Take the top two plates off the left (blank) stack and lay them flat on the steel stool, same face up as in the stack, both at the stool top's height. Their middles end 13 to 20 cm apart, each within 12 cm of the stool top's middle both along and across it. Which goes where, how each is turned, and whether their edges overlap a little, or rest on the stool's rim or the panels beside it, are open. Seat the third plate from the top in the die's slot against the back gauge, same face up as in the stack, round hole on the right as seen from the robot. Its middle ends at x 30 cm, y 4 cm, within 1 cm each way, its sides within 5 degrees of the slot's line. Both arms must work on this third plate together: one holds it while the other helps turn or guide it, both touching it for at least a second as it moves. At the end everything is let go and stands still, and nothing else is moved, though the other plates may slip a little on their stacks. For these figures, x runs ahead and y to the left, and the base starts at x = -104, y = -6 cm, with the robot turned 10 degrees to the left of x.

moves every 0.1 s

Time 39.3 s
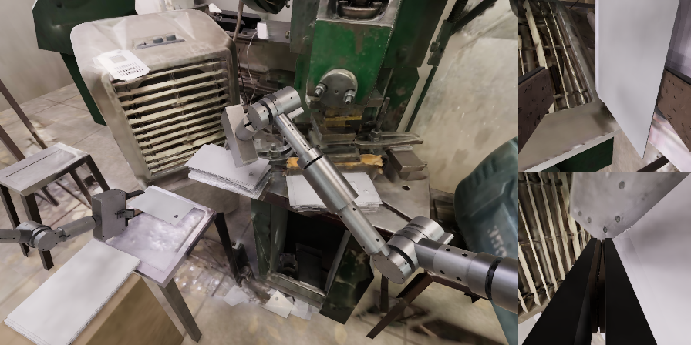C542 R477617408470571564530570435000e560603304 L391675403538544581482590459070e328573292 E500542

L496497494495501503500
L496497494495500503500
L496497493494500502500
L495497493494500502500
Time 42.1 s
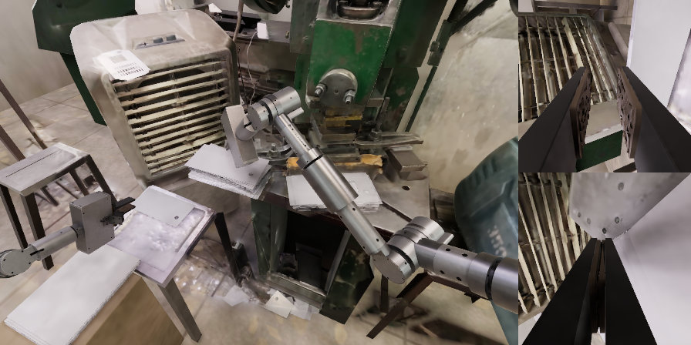C542 R477618408471571564529570435000e560603304 L398652382536535587486594468017e318563278 E500542

R498500498 L511496493
R498500498 L511496493502499499500
R497500498 L511496493
R497500498 L511497492502499499500
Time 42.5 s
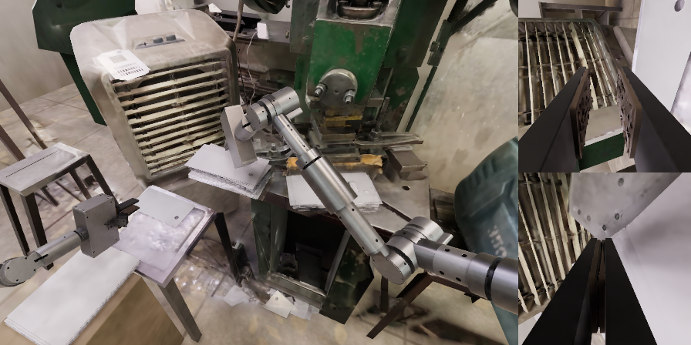C542 R476617407471571564529570435000e560603304 L403650379535532588487595471017e318565277 E500542

R498500498 L507497495
R499502499 L508498495502500500500
R500504500 L511497494
R500504500 L512497494502500499500
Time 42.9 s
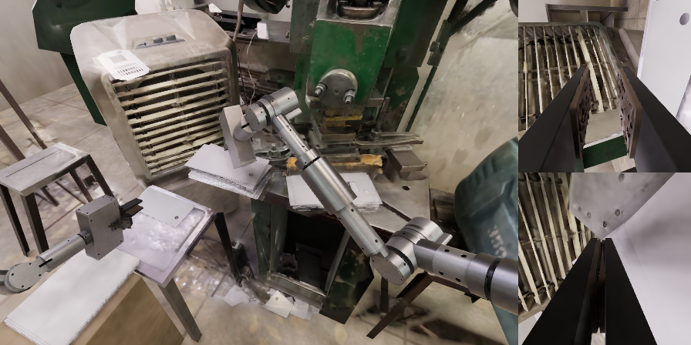C542 R476617407470571564529570435000e560603304 L407648377535529589488596473017e319567276 E500542

R500503500 L512497494
R500504500 L512496494502499499500
R500504500 L512496494
R500504500 L512497494502499499500
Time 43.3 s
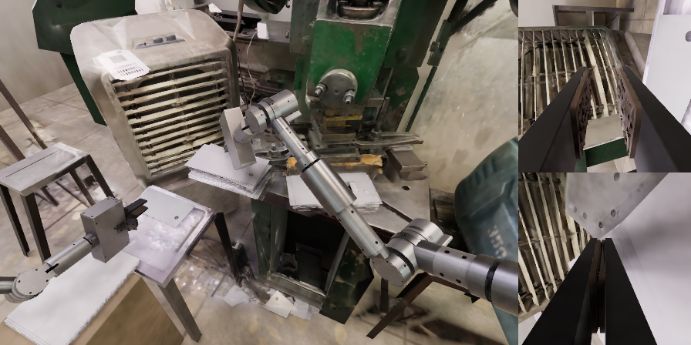C542 R476619407470571564529570435000e560603303 L412646375534525591490597477017e320572276 E500542

R500503500 L509498495
R500502500 L509498495501500499500
R500502500 L511496496502500499500
R500502500 L513496496
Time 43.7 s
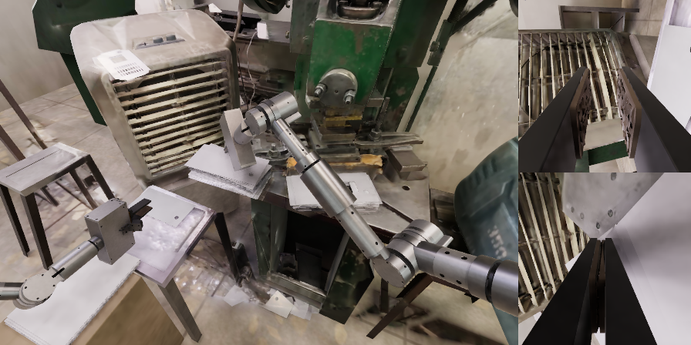C542 R476620407470571564529570435000e560603303 L417644373534522591491597479017e322575276 E500542

R500503500 L513496495502500499500
R500503500 L512496495502499499500
R500502500 L513496496502499499500
R500502500 L513496496502500499500
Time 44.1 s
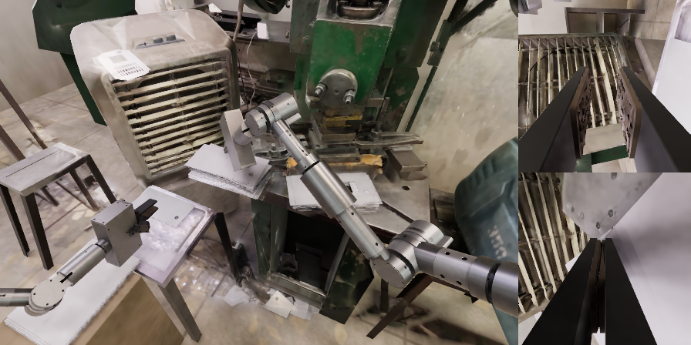C542 R476620408470571564529571436000e560604303 L422643372533519592493598482017e324580276 E500542

R500502499 L509497496
R499502497 L509497497502499499500
R498502495500498500500 L511495498
R498502494500497500500 L513494498502500499500
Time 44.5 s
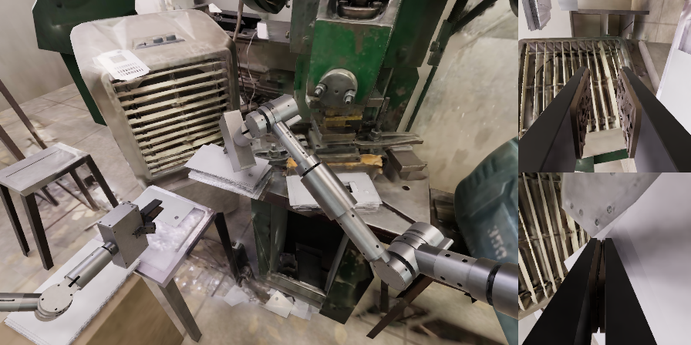C542 R475620406469570564530571437000e560605302 L427641370533516593494599485017e326584276 E500542

R498502494500497500500 L513494498503500499500
R498502495500497500500 L512494498503499499500
R498502494499497500500 L513494497
R498502494499497500500 L513494498502500500500
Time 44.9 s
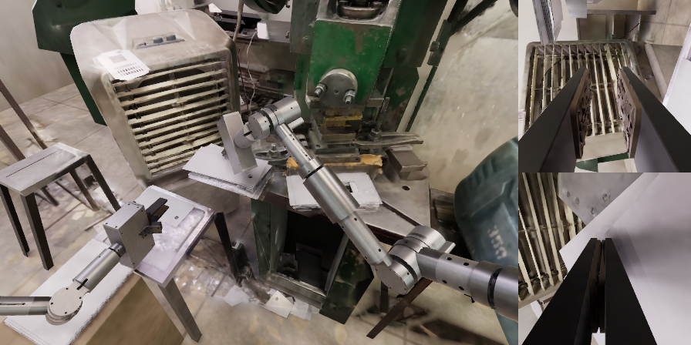C542 R474620404466570563533571438000e561606301 L432638369532513594495599488017e329588277 E500542

R499502496 L509496499
R499502496500499500500 L509495499502499499500
R498502495500498500500 L510493500
R498502495500497500500 L512492500502500499500
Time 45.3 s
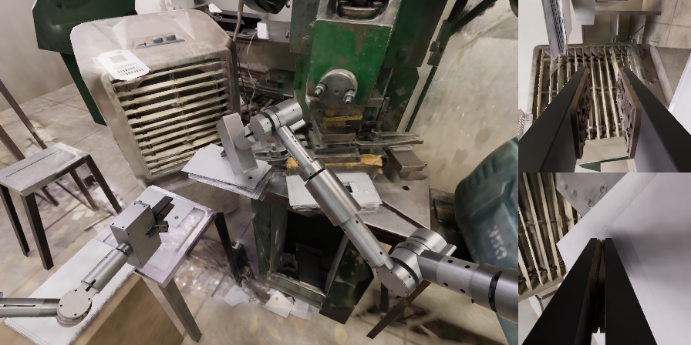C542 R473620403464570562535572440000e562607300 L436636369532510594496600491017e332591277 E500542

R498502495499497499500 L512492500503499499500
R498502495499498499500 L512492500503499499500
R498501495500498500500 L512492501503500499500
R498502495500497500500 L510493501
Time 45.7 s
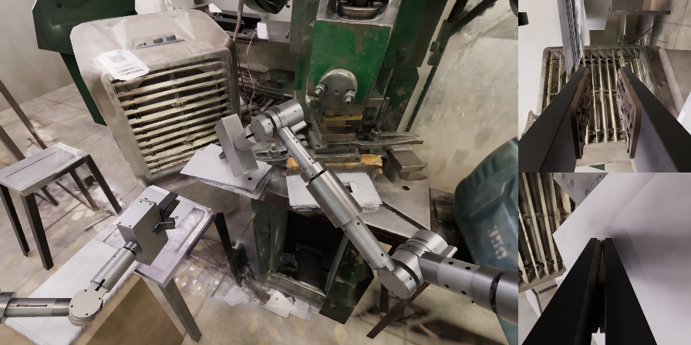C542 R472620401462570561537572441000e562607300 L441632369531505595497600495017e335595279 E500542

R499502496 L508494500502499500500
R500501496 L508494500
R499502496500498500500 L508494501502500499500
R499502497 L507494502
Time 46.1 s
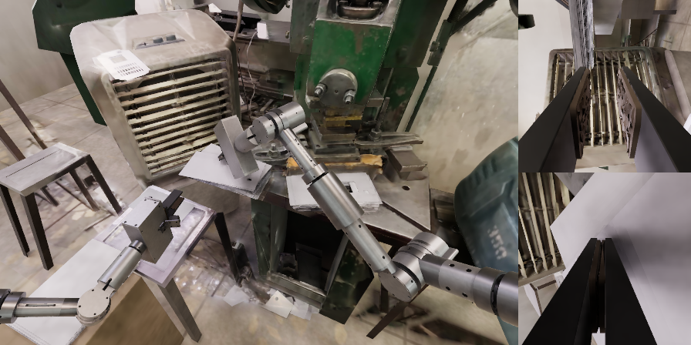C542 R472621399460570560539572442000e563608299 L444630370530503595498600498017e337597280 E500542

R499502497499499500500 L506495501501499500500
R499502497 L505495501502499500500
R499501497500499500500 L505496501
R499501497500498500500 L505497501
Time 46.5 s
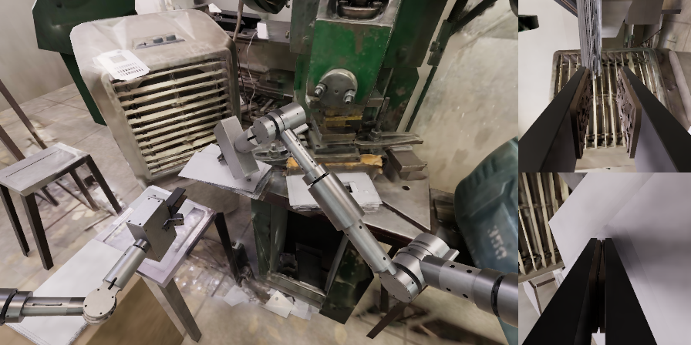C542 R471621398459570559540572443000e563609299 L446628370530501596498600500017e339599280 E500542

R500502498 L504496501501500500500
R500502498 L504497500
R500502498 L504498500
R500502499499499499500 L502498501501500500500
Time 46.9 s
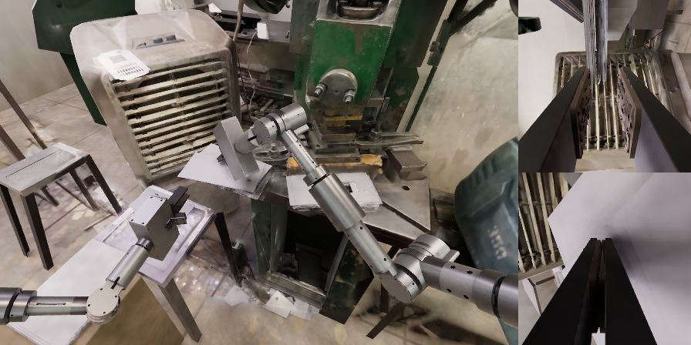C542 R471621398459570559540572443000e563609299 L448627370530500596498600501017e340600281 E500542

R500501498 L502498501
R499501497 L503498500
R499501498500499500500 L503497500501499499500
R499501498 L503497501
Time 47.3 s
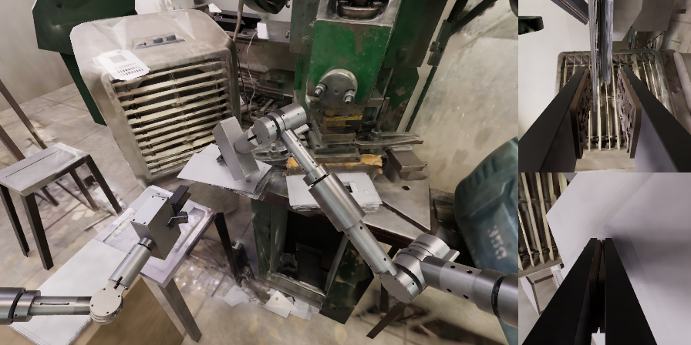C542 R471621397458570558541571443000e563609299 L449626370529499596499600502017e341601281 E500542

R499502497500498500500 L503498501
R499502497 L503498501
R500501498 L503498500501500500500
R500501498499499500500 L503498500
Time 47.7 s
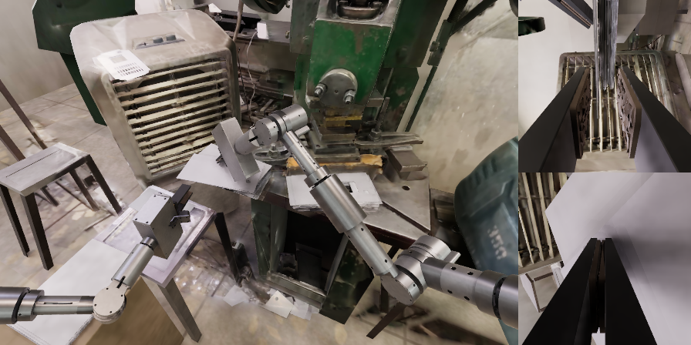C542 R471621396457570557542572444000e564609298 L450625370529498596499600502017e343601282 E500542

R499501498 L503498500
R499501498
hold
hold
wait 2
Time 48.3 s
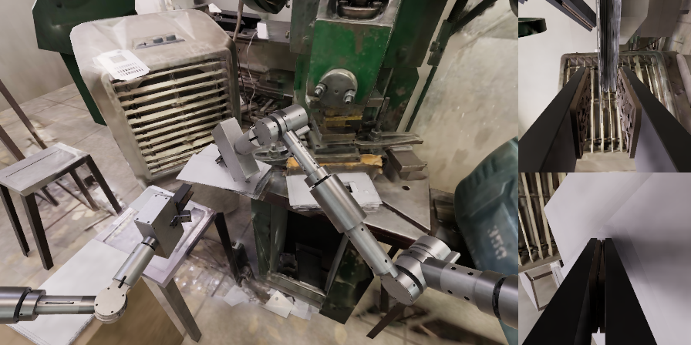C542 R470621396457570557542572444000e564609298 L451625370529498596499600503017e343602282 E500542

L502499501501499500493
L505498502501499500493
L506498502
L505498502500499500500
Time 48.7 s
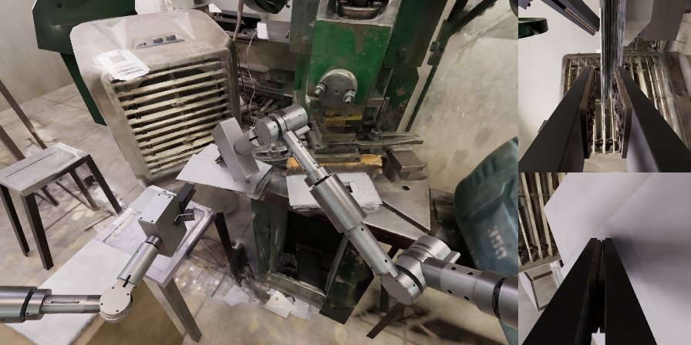C542 R470621396457570557542571444000e564609298 L453624371528497596499600504011e345603283 E500542

L504498502
L504498501500499500500
L503498501
L504498501500499500500
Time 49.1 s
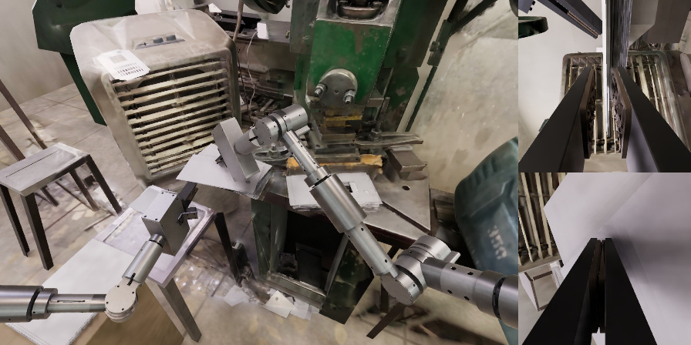C542 R470621396457570557542571444000e564609298 L455623371526497596498600504010e347605283 E500542

L504499501
L504499501500499499500
L503498501
L503499501500499500500
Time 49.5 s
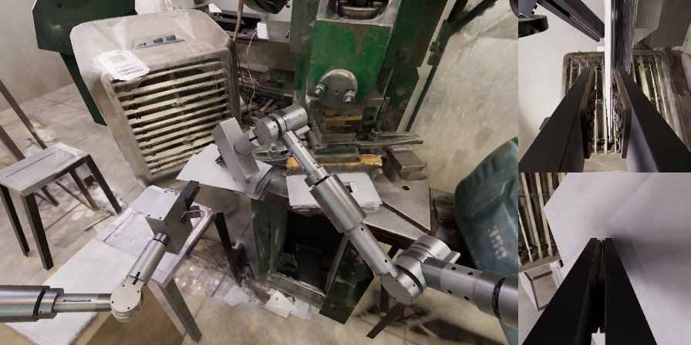C542 R470621396457570557542571444000e564609298 L456622372525497597499600504010e349606284 E500542

L502499502
L502500503
L501500504
L501500503
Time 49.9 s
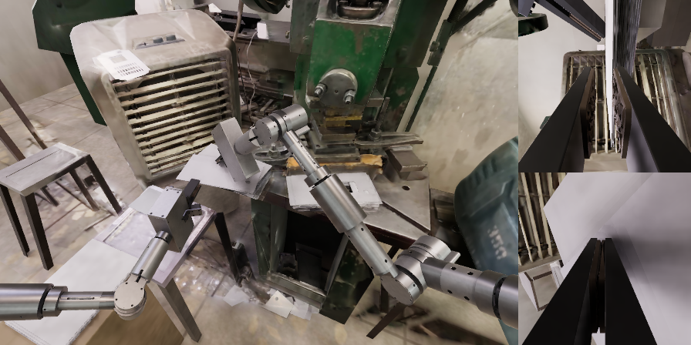C542 R470621396457570557542571444000e564609298 L456622373524496597499600504010e350607285 E500542

hold
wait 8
R500501499
R500500497
R499500496
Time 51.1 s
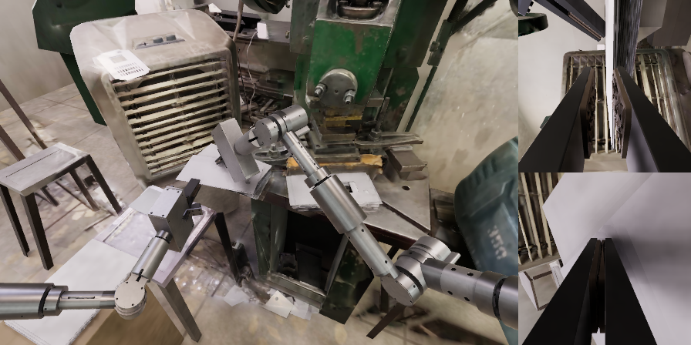C542 R470621395457570557542571444000e564610298 L456622373524496597499600504010e350607285 E500542

R499501496
R499501496
R499500496
R499500498
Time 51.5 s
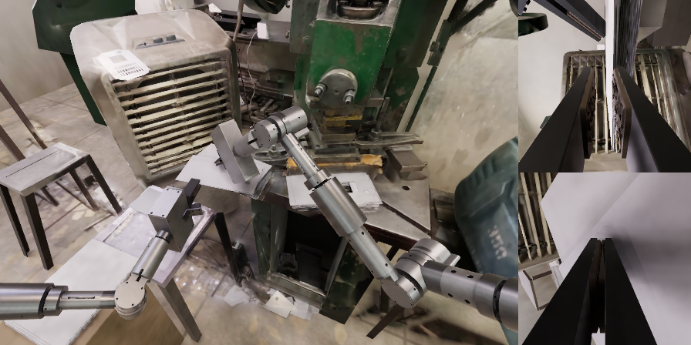C542 R470621394457570557542571444000e563610297 L456622373524496597499600504010e350607285 E500542

hold
hold
hold
L500501500
L500502500
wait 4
L499501499
L499501497
L500500498
hold
hold
hold
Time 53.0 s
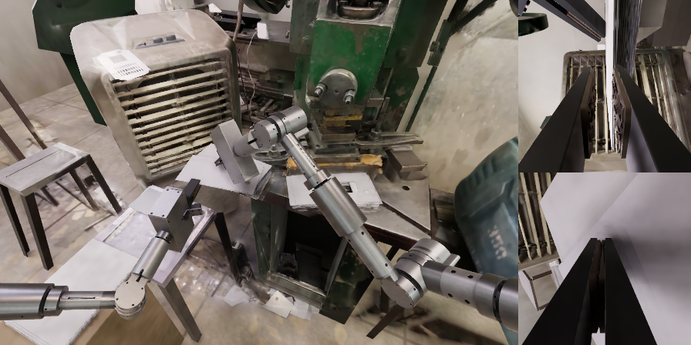C542 R470621393457570557542571444000e563610297 L456622373524496597499600504010e350607285 E500542

L500500500500500500511
L500500500500500500511
hold
hold
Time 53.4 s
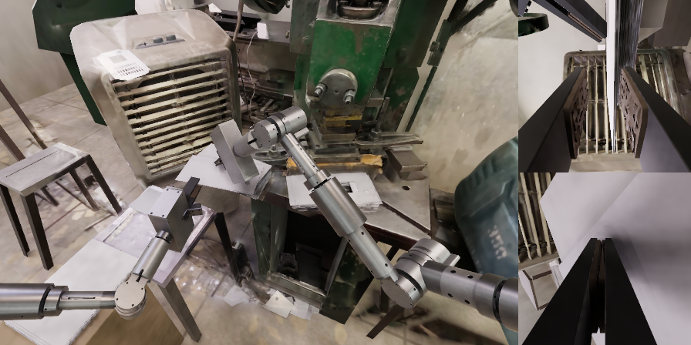C542 R470621393457570557542571444000e563610297 L456622373524496597499600505021e350607285 E500542

hold
hold
L500500500500500500493
L499500500500500500493
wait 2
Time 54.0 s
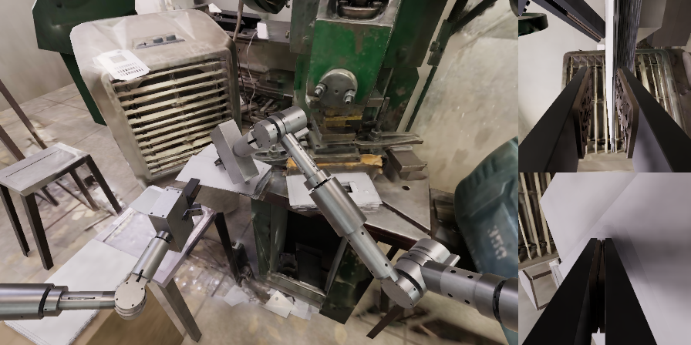C542 R470621393457570557542571444000e563610297 L456622373524496597499600504015e350607285 E500542

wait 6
R500500498
R499501496
R499501496
R499500496
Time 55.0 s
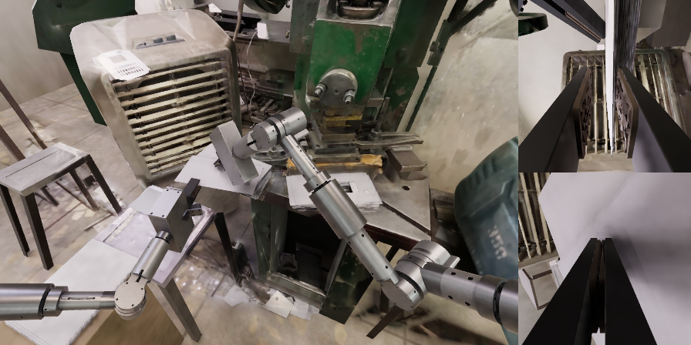C542 R469621392457570557542571444000e563611296 L456622373524496597499600504015e350607285 E500542

R499500496
R500501497
hold
hold
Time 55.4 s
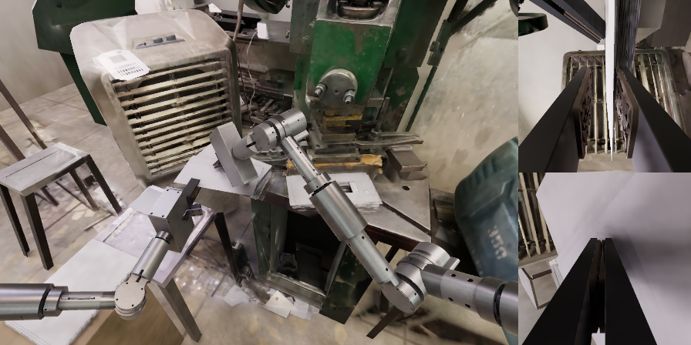C542 R469621391457570557542571444000e563611295 L456622373524496597499600504015e350607285 E500542

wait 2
R499500498
R499500496
R500501497
R500500498
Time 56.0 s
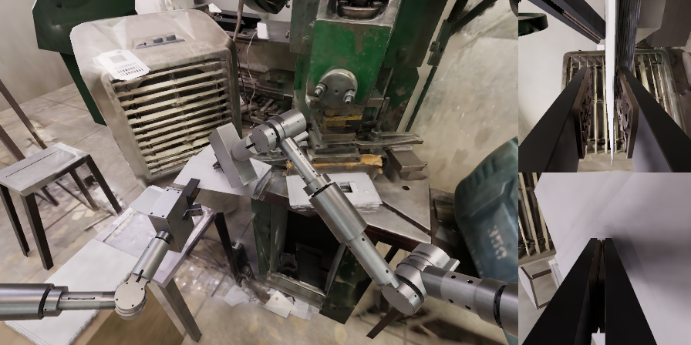C542 R469621390457570557542571444000e563611295 L456622373524496597499600504015e350607285 E500542

R499500497
R499501497
Re505500504 L501499501
Re506500506 L501497502
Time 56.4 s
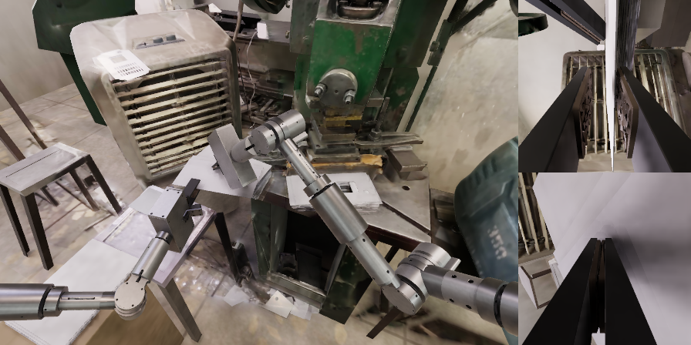C542 R469621389457570557542572444000e564611295 L456622373524497597499600504015e350607285 E500542

L500497501
R501500501 L500499502
R501500502 L501500504
R501500502 L501500502
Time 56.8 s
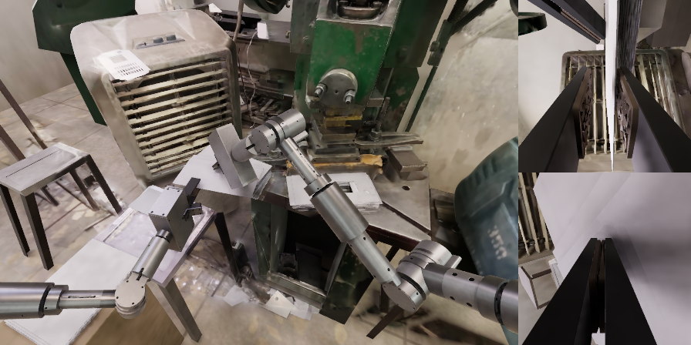C542 R469621389457570557542571444000e565611296 L457622374524497597499600503015e351607285 E500542

R501500502 L501499502
R501500503 L501499504
L501500503
hold
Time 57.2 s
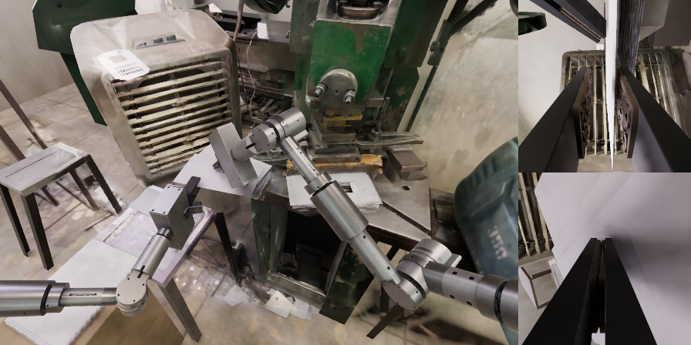C542 R469621390457570557542571444000e565611297 L457622375524497597499600503015e351606286 E500542

hold
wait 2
R500494500
R500488500
R499486501
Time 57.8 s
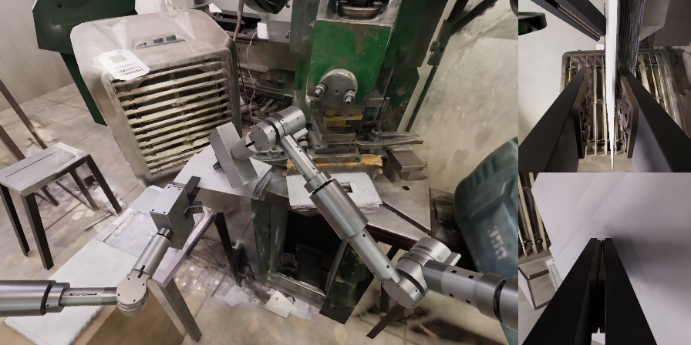C542 R469620389457571556543570443000e564610297 L457622375524497597499600504015e351606286 E500542

R499486501
R500489501
R500495501 L500500500500500500485
R500498501 L500500500500500500485
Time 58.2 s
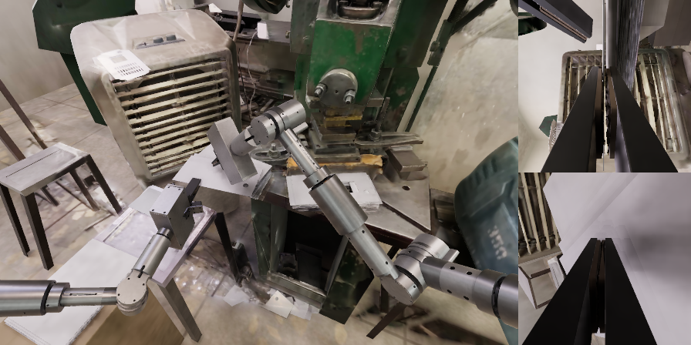C542 R469617389457571556543570443000e563609298 L457622375524497597498600504001e351606286 E500542

hold
hold
hold
R501496503501500500522 L500499499
R503494505500501500522 L499498499
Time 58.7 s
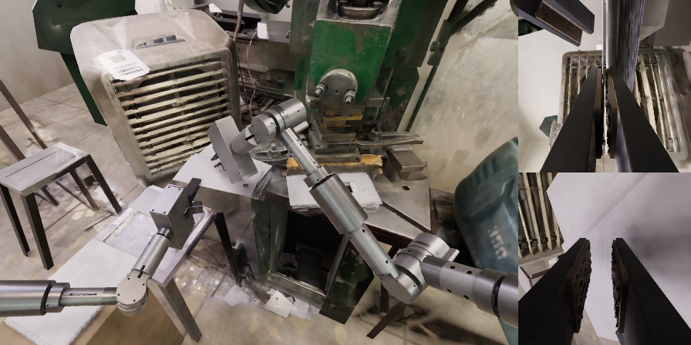C542 R469617389457571556543570443013e563609298 L457622375524497597498600504001e351606286 E500542

R503493505500502500509 L499498499
R502493505 L500498499
R502494504500502500500 L500498499
R503495504 L500498499
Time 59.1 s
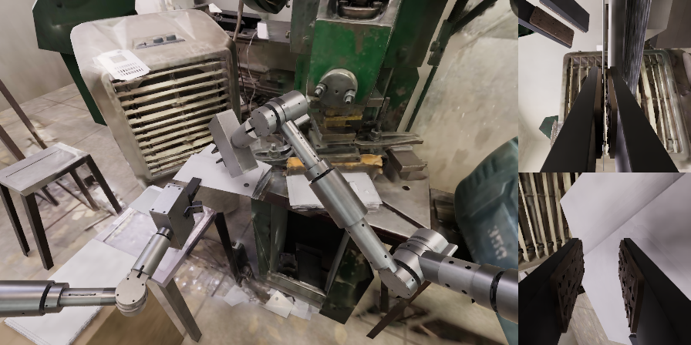C542 R470613392458571557541571442023e563607300 L457621374524497597499600503001e351606285 E500542

R502496503500501500500 L500498499
R502497503 L499499499
R502496503500501500500 L499499499
R501496503
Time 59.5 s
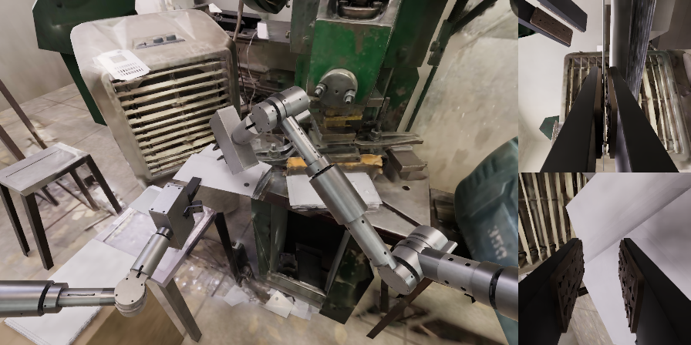C542 R471612393459571558540571442023e563607301 L457620374525497597499600503001e351606285 E500542

R501497502500502500500 L500499499
R502497502
R501497502 L500499499
R501497503
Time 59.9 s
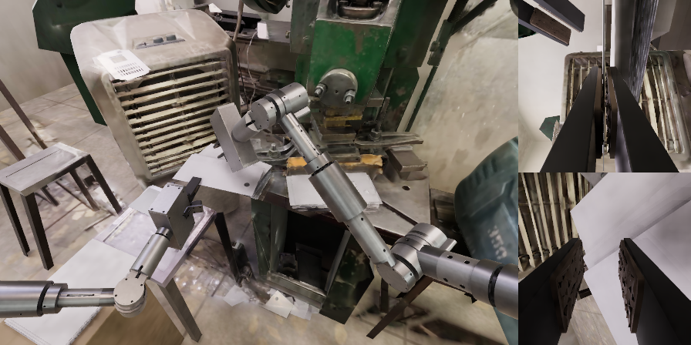C542 R472610394460571558539571441023e562606302 L458619373525497597499600503001e350606285 E500542

R501497503500501500500 L500499500
R502497502 L499498500
R502497502 L499499499
R502497503500501500500 L500499499
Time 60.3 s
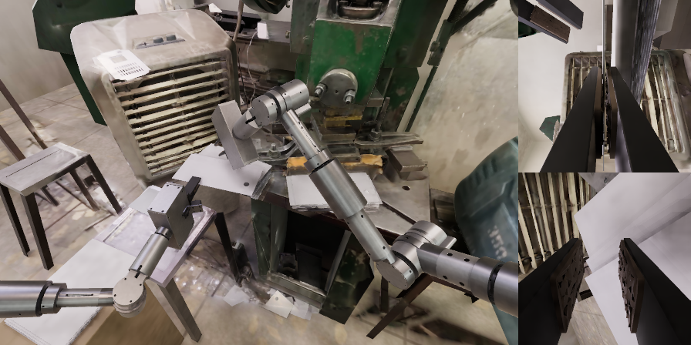C542 R472609395461571559539571441023e562605303 L457619373525497597499600503001e350606285 E500542

R501497502e495499498
Re496500497
hold
hold
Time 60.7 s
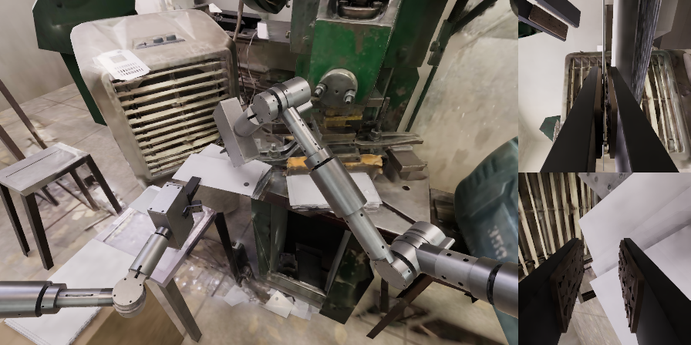C542 R473608396462571559537571440023e561604303 L457619373525497597499600503001e350606285 E500542

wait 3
L495499496
L491498492499501500499
L490498491
L490498491499501500499
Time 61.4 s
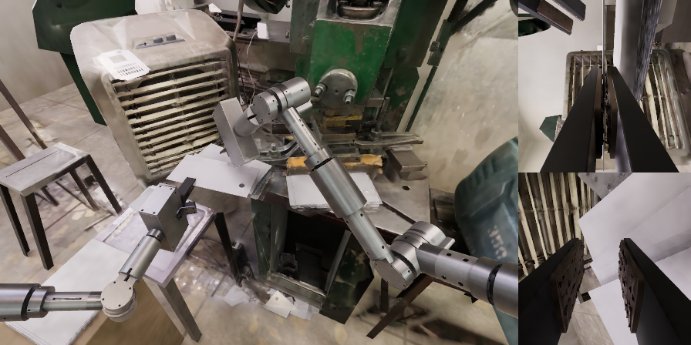C542 R473608396462571559538571440023e561605302 L454617370526498597499600503001e346604283 E500542

L493499494
L492499494500501500499
L490499492500502500499
L489499491
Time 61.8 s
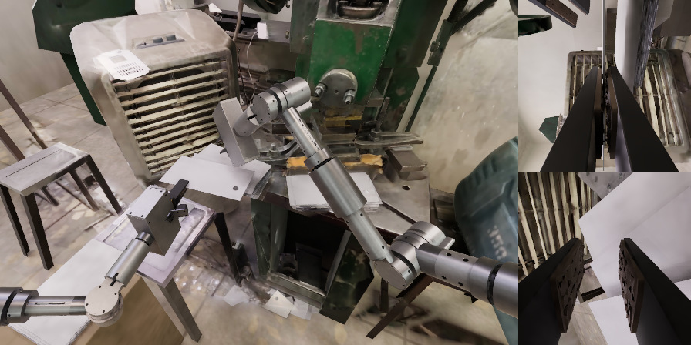C542 R473608396462571559538571440023e561605302 L451616368527498596499600503001e342601281 E500542

L489499491499501500499
L489499492
L488499492499501500499
L489499491499502500499
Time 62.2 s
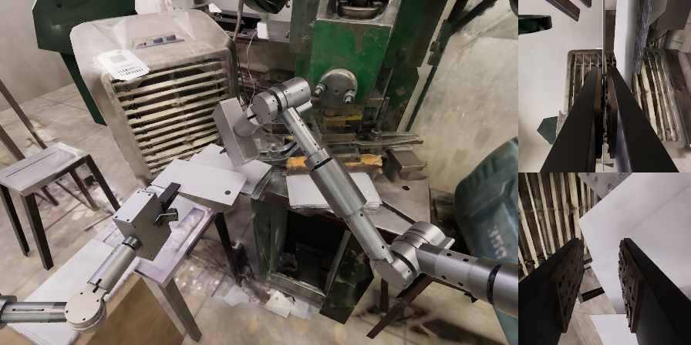C542 R473608396461571559538571440023e561605302 L446616364529499596500600501001e337597278 E500542

L493499495
L492500496
L489501494499501500499
L488501493
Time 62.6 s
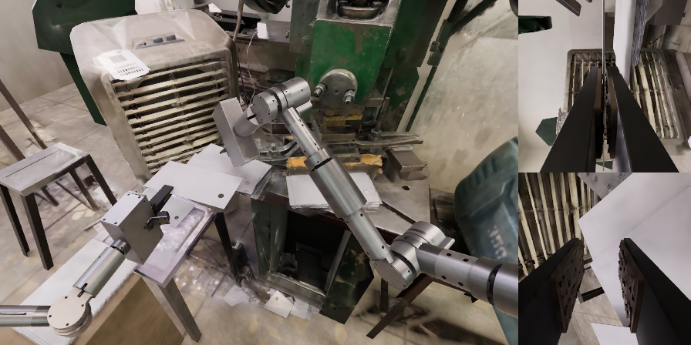C542 R473608396461571559538571440023e561605302 L442615361531500595500600500001e331592275 E500542

L487501493500501501499
L487501493499502501499
L487501493
L488501493500501500499
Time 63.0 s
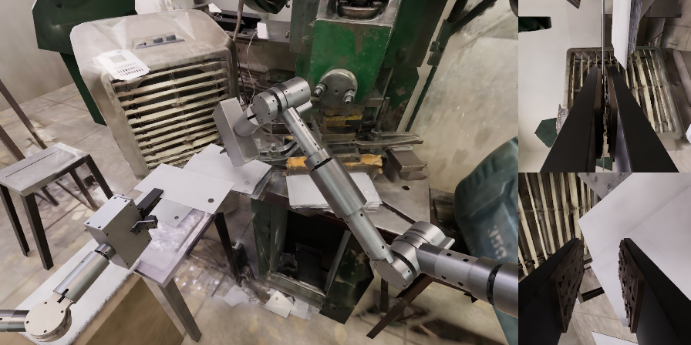C542 R473608396461571559538571440023e561605302 L437615358533501595499600499001e327587273 E500542

L493501496
L492502497499501501499
L488503496498501501499
L486504496498500501499
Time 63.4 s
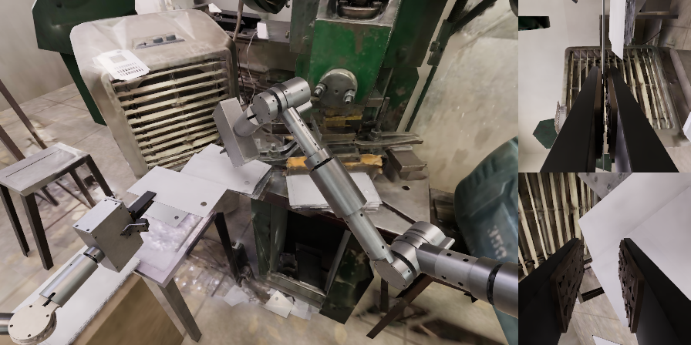C542 R473608396461571559538571440023e561605302 L432616356534503594498600498001e323581271 E500542

L487504496497500501499
L487504496
L486504497498501501499
L486504497
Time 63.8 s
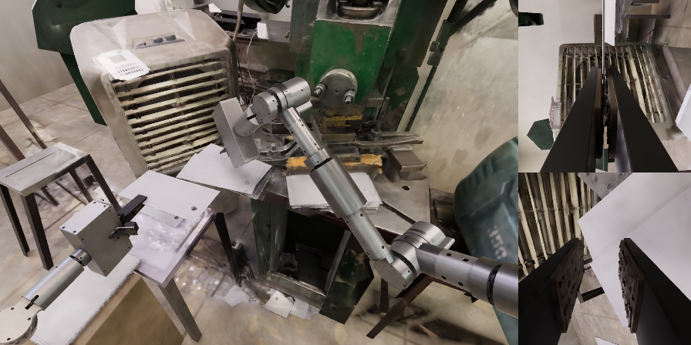C542 R473608396461571559538571440023e561605302 L426618355535506594497600494001e319575269 E500542

L491502498
L492503498498500501499
L489505499
L487506499498501501499
